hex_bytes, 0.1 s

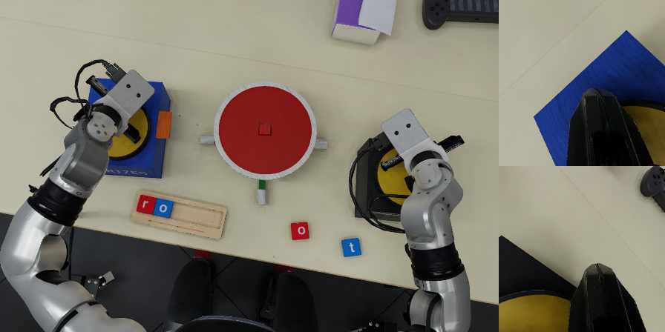R 282 734 241, 7 68 73, 76 -51 40, 0. L -214 732 311, 11 69 71, 68 47 -56, 0. Camera 846, 0 97 24, 100 0 0

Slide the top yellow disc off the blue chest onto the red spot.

800800800800800800FFF7EB7FB8228047EC805FFF
